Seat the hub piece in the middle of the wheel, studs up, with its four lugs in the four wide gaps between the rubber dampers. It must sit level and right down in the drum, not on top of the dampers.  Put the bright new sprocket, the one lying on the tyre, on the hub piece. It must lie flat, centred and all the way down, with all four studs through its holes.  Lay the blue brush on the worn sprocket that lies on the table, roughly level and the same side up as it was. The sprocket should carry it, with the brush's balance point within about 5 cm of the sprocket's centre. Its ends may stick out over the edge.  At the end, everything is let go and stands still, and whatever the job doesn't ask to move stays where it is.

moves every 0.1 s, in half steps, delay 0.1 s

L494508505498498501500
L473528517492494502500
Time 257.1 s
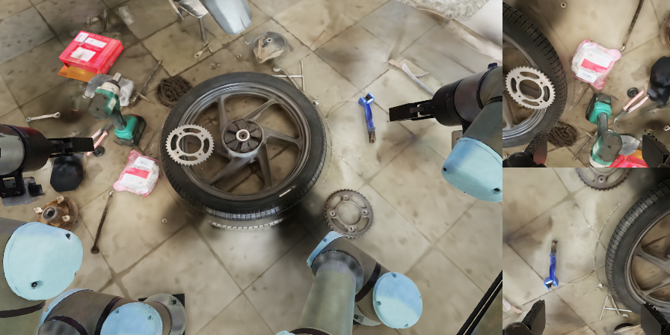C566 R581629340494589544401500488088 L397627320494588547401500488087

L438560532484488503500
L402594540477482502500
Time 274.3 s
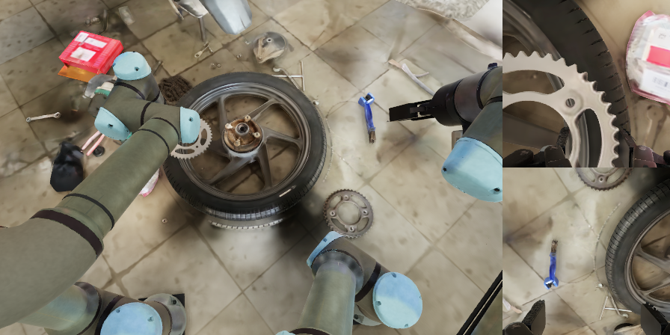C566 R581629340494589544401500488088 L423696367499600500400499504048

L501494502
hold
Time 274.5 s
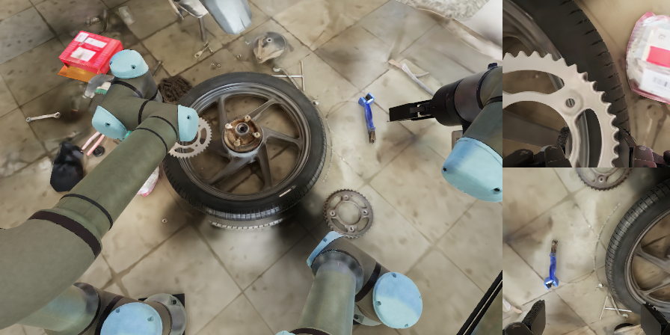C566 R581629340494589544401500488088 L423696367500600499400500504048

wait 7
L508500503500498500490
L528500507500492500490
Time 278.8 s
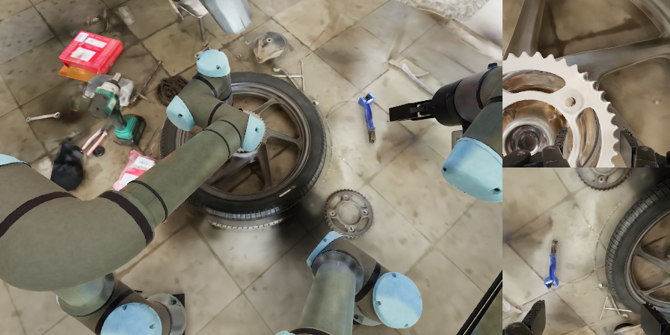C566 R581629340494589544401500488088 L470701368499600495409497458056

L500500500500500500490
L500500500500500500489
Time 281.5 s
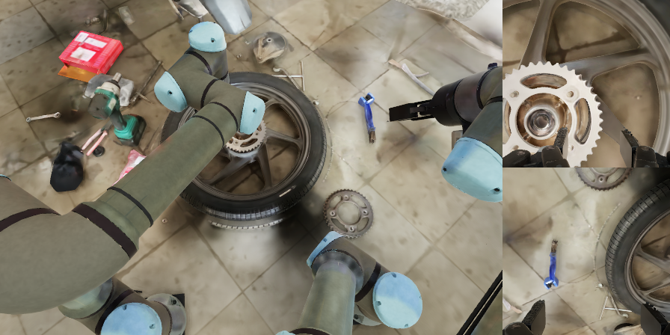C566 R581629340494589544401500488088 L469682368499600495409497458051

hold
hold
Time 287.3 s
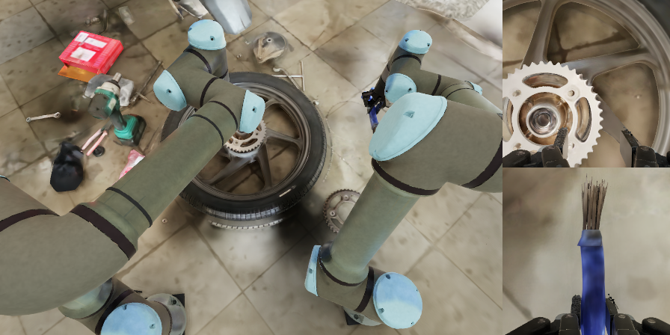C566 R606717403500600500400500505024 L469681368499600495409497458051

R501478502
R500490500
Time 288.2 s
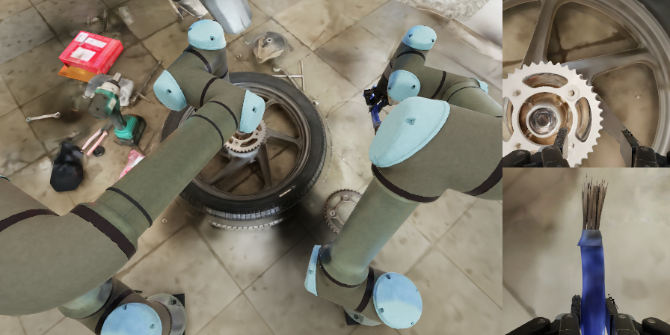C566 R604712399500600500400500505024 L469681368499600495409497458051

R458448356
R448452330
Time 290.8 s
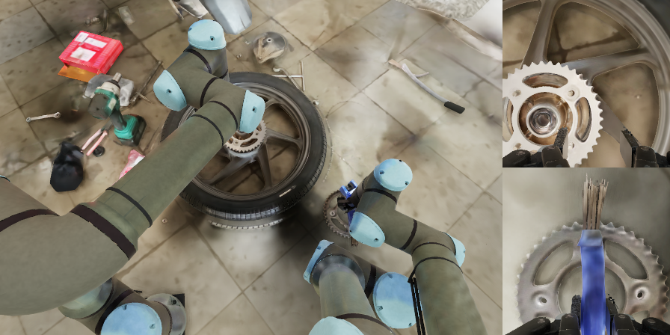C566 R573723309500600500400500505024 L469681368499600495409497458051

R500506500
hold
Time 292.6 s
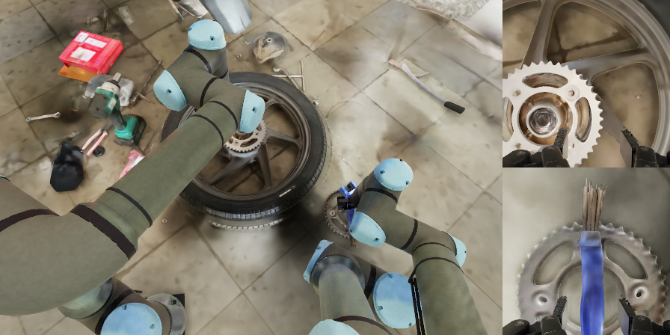C566 R573721309500600500400500505050 L469681368499600495409497458051

R500468500
R501466502
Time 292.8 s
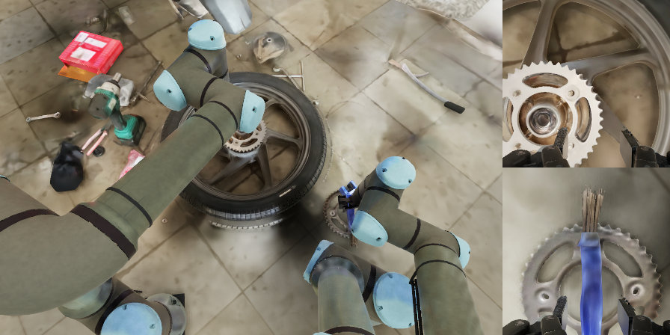C566 R573718309500600500400500505050 L469681368499600495409497458051

R501466502
R501466502
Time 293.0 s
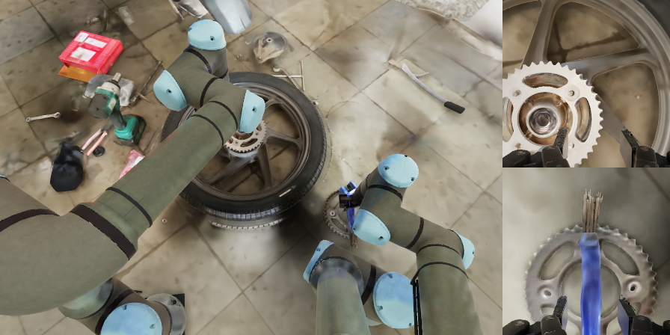C566 R573715309500600500400500505050 L469681368499600495409497458051

R500468500
R500466500
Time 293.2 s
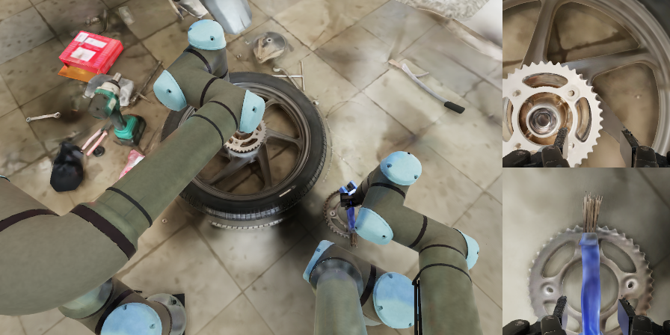C566 R573712309500600500400500505050 L469681368499600495409497458051

R500466500
R501466502
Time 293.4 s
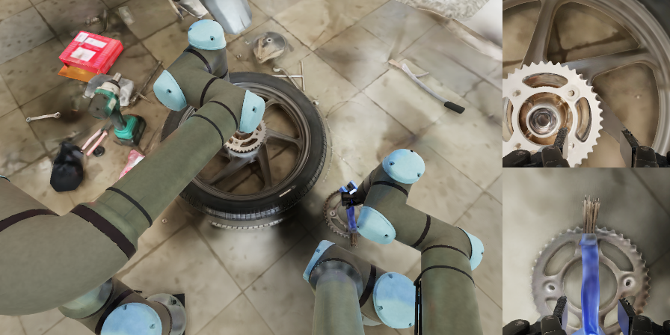C566 R573709309500600500400500505050 L469681368499600495409497458051

R501466502
R501466502
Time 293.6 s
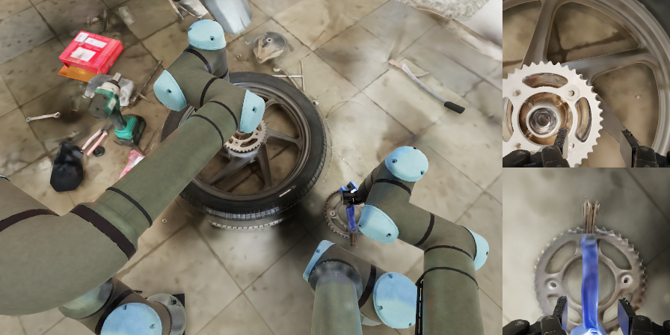C566 R573706309500600500400500505050 L469681368499600495409497458051

R500466500
R500468500
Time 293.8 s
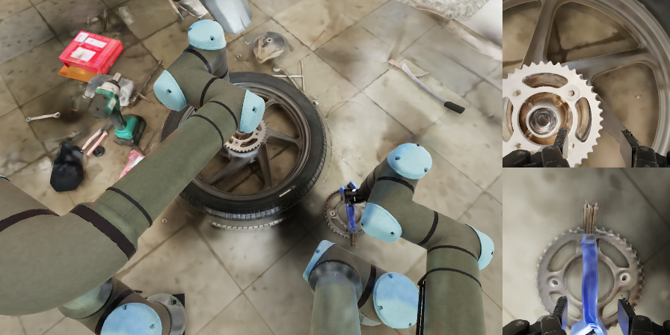C566 R573703309500600500400500505050 L469681368499600495409497458051

R500480500
R501490502
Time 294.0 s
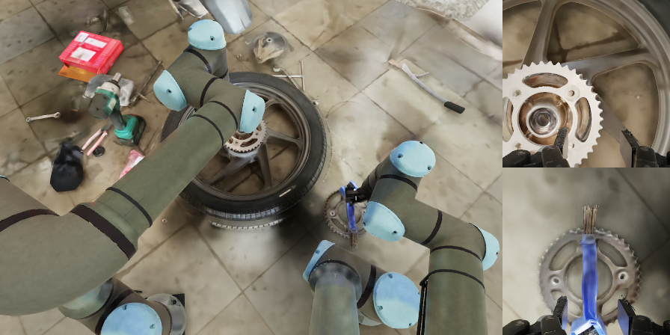C566 R573701309500600500400500505050 L469681368499600495409497458051

hold
hold
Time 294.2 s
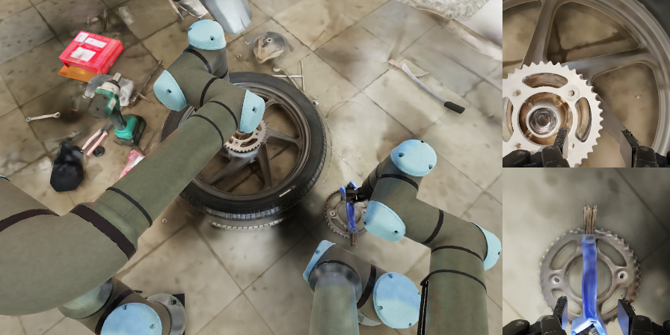C566 R573700309500600500400500505050 L469681368499600495409497458051

hold
hold
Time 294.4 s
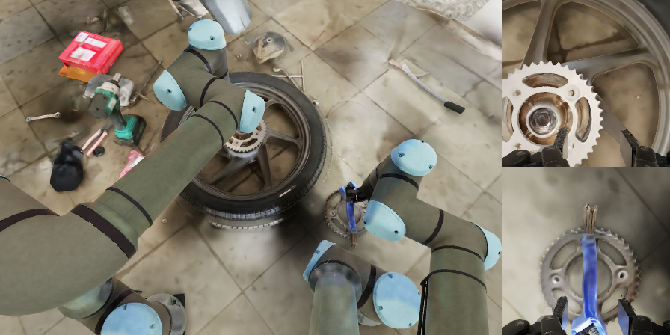C566 R573700309500600500400500505050 L469681368499600495409497458051

hold
hold
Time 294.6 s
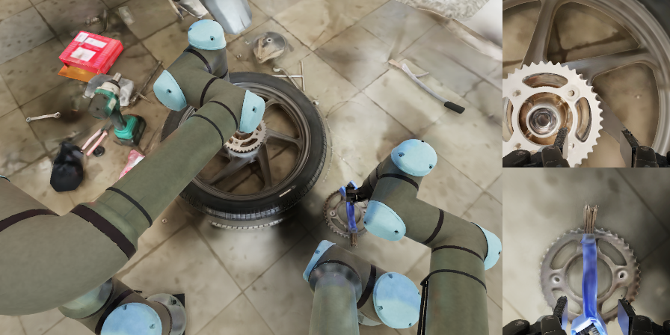C566 R573700309500600500400500505050 L469681368499600495409497458051

hold
hold
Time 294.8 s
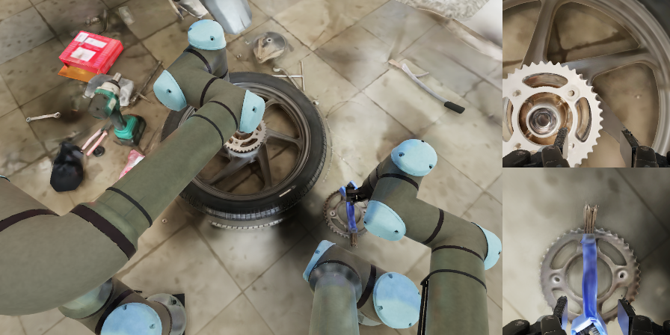C566 R573700309500600500400500505050 L469681368499600495409497458051

hold
hold
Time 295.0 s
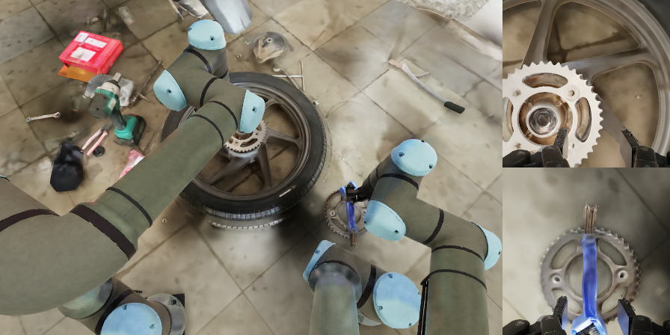C566 R573700309500600500400500505050 L469681368499600495409497458051

hold
hold
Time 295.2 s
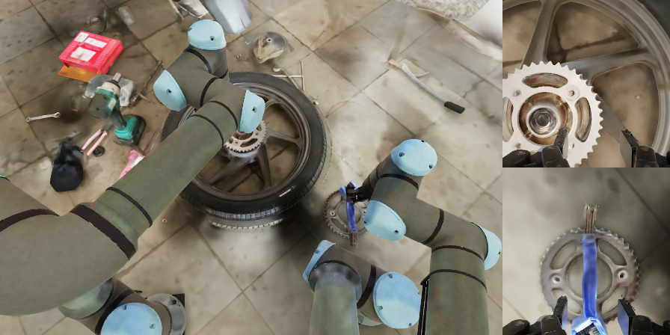C566 R573700309500600500400500505050 L469681368499600495409497458051

done
